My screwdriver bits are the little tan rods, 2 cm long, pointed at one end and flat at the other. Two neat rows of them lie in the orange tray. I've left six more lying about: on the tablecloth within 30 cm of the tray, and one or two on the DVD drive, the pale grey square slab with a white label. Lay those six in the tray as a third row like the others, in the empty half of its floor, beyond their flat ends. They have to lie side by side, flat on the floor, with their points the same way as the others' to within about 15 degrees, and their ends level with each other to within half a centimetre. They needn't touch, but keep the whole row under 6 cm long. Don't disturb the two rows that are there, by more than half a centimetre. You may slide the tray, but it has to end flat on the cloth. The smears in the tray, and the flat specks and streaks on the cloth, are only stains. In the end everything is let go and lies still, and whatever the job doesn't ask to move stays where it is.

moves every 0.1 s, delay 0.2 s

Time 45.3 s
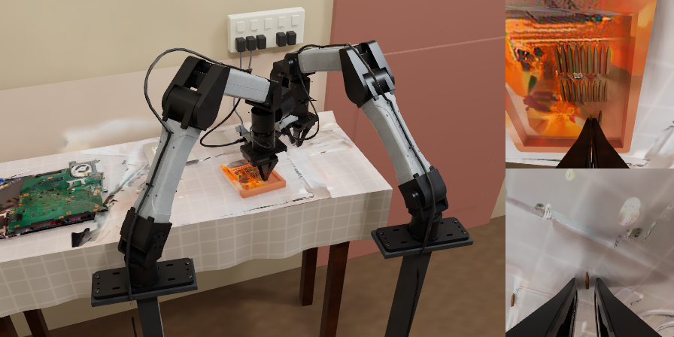C536 R531707561500600497431502572021 L506704517502600500588498547002

R501511497498500499489 L500500500500500500505
R503511495497500498494
R503510495497500498500
R503510495497500498500
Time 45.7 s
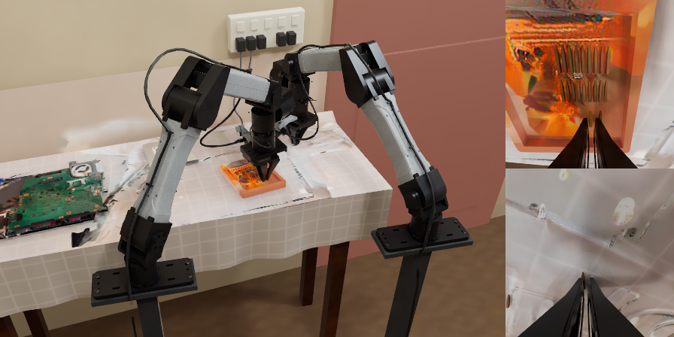C536 R530707562499600498431500572003 L506704517502600500588498547009

R503510495498500498500
R503510495497500498500
R503510495497500498496
R503510495497500498500
R503511495497500498500
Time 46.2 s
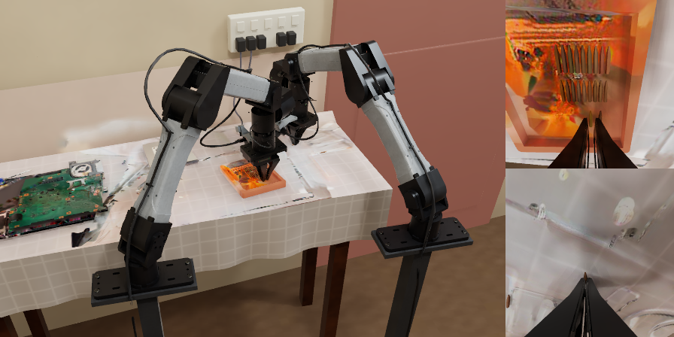C536 R530707562499600498431500572003 L506704517502600500588498547009

R503510495497500498500
R503510495498500498500
R503510495497500498499 L502485503503500497500
R503510495497500498499 L504470505507500495500
R503510495498500498499 L499461508509505494500
R503510495498500498499 L494453511512510493500
R503511495497500498499 L478456515513522495512
R503511495497500498499 L463464518512533499512
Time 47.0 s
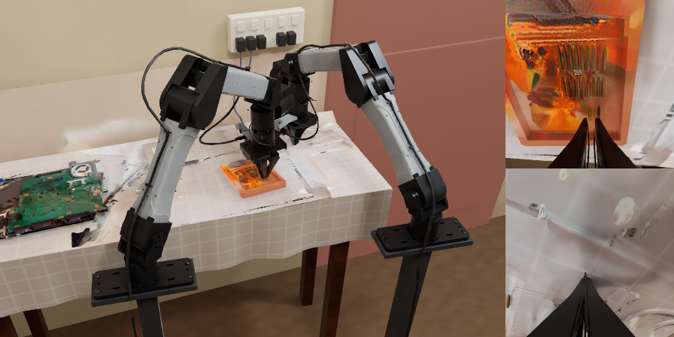C536 R530707562499600498431500572002 L506698517505600504590494543009

R503510495498500498499 L452477517511541503507
R503510495498500498499 L451484515510546505500
R500483500503500502499 L452488511510550506500
R497455505509500506499 L454486510510551506500
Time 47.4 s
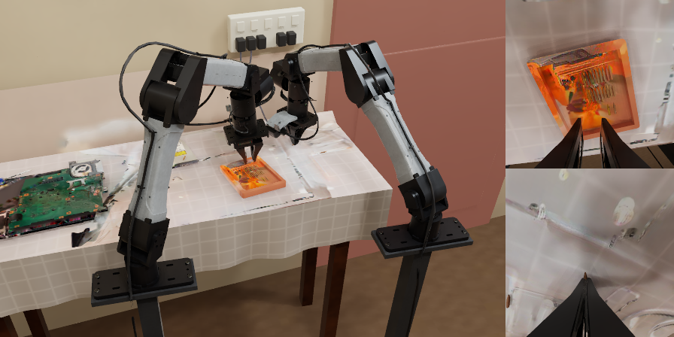C536 R530707562499600498431500572002 L492693521506599509599492514020

R492446502511506507499 L454485509511552507500
R487438499512511509499 L455484508511552507500
R477442488510524510499 L456485505511553508500
R470454476506536510499 L455486504511553508500
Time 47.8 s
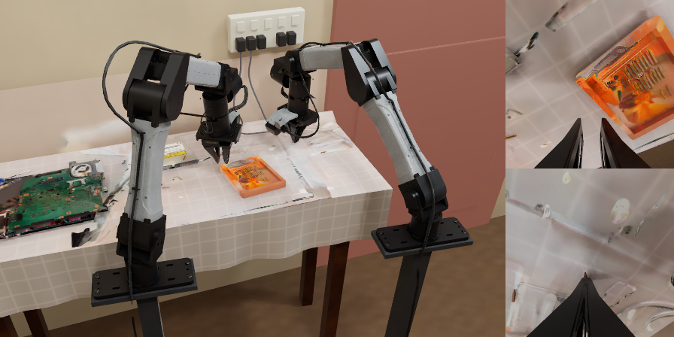C536 R530700563496600502433496574002 L477693522505599510595498469020

R465469465502544509499 L455487502511553509500
R464477462500549509499 L456486501511552510500
R468479464499552509499 L458486499511552510500
R471477467500554509499 L460487497511551511500
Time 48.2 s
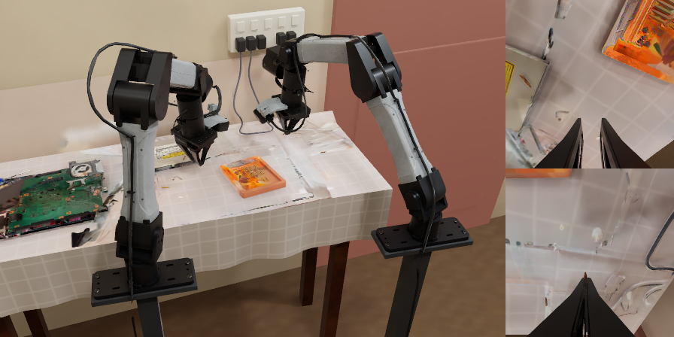C536 R522694554493600505456493590002 L463692520504599512574505433020

R473474467500555510499 L464492496508547510500
R473474466501556510499 L468497495506544510500
R474474465501556510499 L475506496502537508500
R474475465500556510499 L480513495499531506500
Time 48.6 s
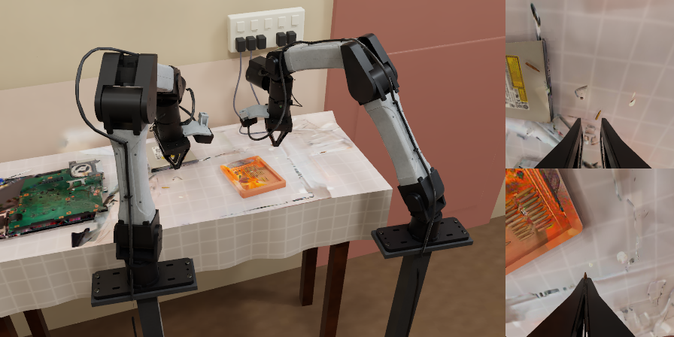C536 R513695539494600503509498600002 L449693516501599515533513406020

R477476466500555510499 L488513497498522504500
R479477466500555510499 L493515499497514502500
R482483469500551508499 L497511500497508501500
R484489472500547506499 L498506501499504500500
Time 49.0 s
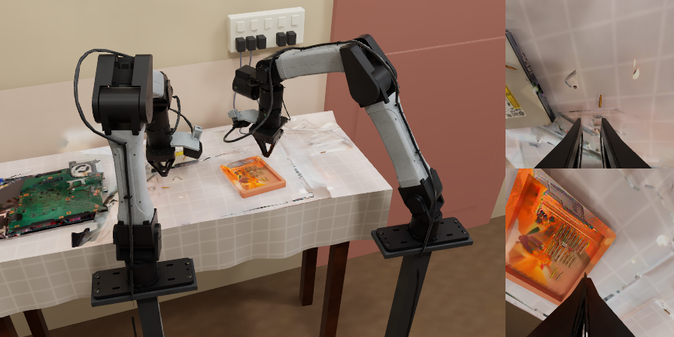C536 R508694526494600502555502584002 L445697513500599512509511401020

R488500479500538503499 L498501502
R493508483500532501499 L498499503
R495510491500522500499 L498499502
R496512495500515499499 L498499502
